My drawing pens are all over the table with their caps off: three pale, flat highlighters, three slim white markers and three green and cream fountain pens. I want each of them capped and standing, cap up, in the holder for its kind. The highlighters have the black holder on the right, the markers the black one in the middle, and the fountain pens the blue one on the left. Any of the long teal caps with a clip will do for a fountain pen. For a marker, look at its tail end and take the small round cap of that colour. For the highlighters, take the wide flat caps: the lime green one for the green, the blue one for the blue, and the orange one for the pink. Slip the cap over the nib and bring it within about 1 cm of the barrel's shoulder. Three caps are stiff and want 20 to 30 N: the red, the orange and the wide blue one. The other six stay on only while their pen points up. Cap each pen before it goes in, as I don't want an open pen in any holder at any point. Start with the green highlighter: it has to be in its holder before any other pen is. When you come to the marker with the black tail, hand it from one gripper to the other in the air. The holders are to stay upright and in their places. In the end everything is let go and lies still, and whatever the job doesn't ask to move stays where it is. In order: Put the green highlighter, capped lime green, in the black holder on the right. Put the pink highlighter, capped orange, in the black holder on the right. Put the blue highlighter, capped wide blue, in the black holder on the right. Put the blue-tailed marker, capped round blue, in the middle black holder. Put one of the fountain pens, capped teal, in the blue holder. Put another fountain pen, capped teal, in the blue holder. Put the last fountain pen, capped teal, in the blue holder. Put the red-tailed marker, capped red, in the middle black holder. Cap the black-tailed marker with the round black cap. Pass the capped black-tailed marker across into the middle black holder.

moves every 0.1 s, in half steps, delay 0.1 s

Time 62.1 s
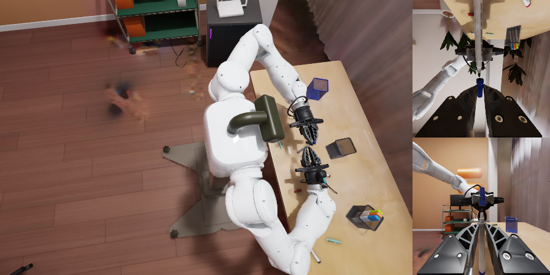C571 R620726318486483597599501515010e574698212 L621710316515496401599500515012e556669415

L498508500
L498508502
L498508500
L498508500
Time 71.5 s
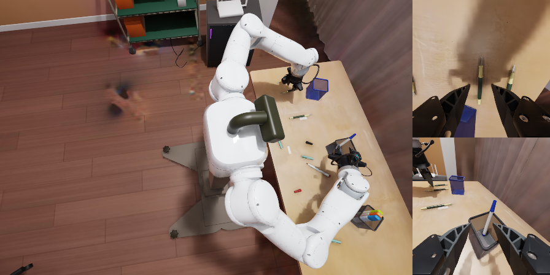C571 R670738320533547581594481473044e587692220 L629757417516599505466500594044e545662421

R457506489461446477500
R457510489458446479500
R461516491456446480500
R458520499456446482500
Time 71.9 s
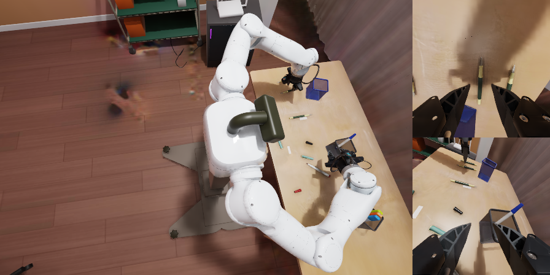C571 R660741317511568573592465518044e593683221 L629757417516599505466500594044e545662421

R462526499454446484500
R462532497454446484500
R464532500454446484500e529480556
R464534498452448484500
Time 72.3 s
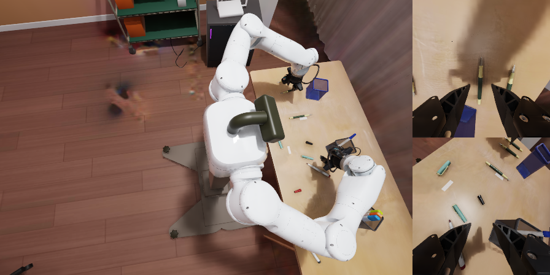C571 R652748314496589546572470563044e600676229 L629757417516599505466500594044e545662421

R468530502454448484500
R470528500454448484500
R476524501460454485500
R478520501466458486500
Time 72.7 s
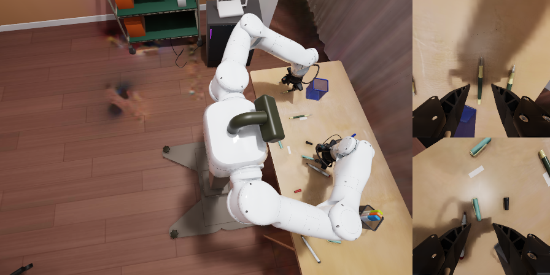C571 R646755313496599512541491591044e604673241 L629757417516599505466500594044e545662421

R488510502481476492500
R495500507494492497500e504488515
R502496502
R501496504
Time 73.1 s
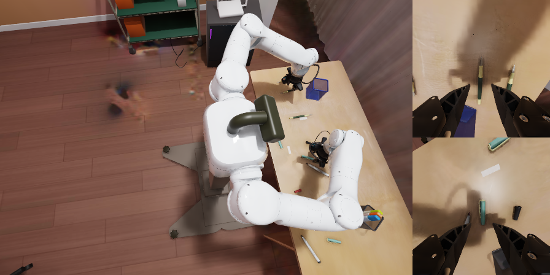C571 R644757313500600500528500596044e606671247 L629757417516599505466500594044e545662421

R499498506
R499498506
hold
hold
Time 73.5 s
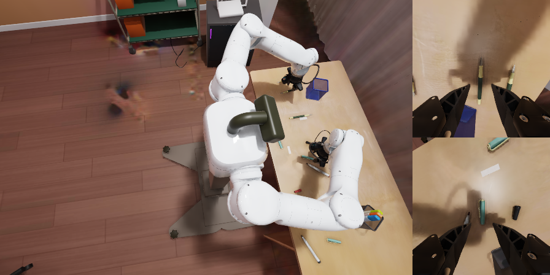C571 R644757313500600500527500596044e606671247 L629757417516599505466500594044e545662421

hold
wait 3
R500516500502498500484 L500514500502504500483
R500530502502498500484 L500528500502506498483
R496540498500500502490 L498540498500506500490
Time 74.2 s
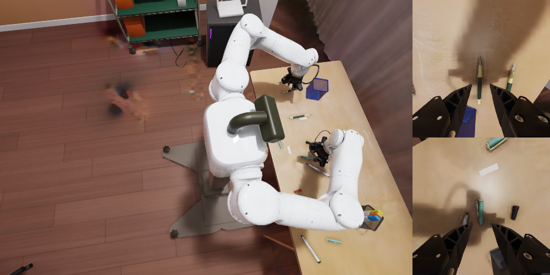C571 R644759314501600501527499596034e606671247 L629758417517598506468500595034e546663420

R496542500 L496542500500506500500
R498534498 L498532500
R496524498e501500510 L494524499
R498514500e503494508 L498516498
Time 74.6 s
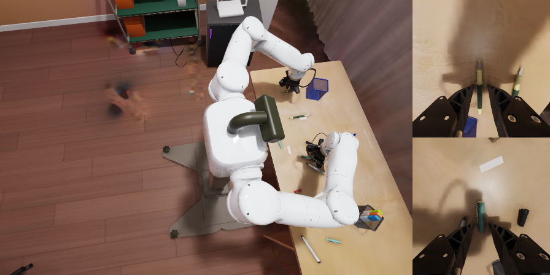C571 R644766314500600501527499596029e605674249 L629765417518598506471500596029e547665420

R502508498 L498512498
R502504498498500500471 L500506498500500500471
R500502498500500500471 L498504498500500500471
R498500500500498500484 L498504498500500502484
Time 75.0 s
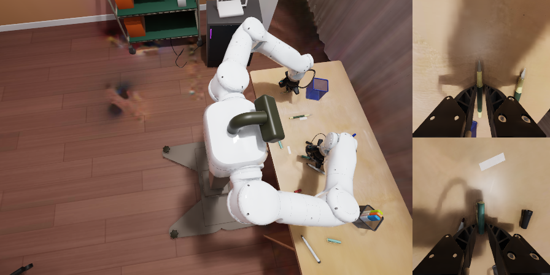C571 R644767314500600501527500596014e605673250 L629766417518598506471500596013e547665419

R498500498500500500490 L498504498500500502490
R500500498500500500490 L498504498500500500490
R500500496498500500490 L498502498500500500490
L496502498
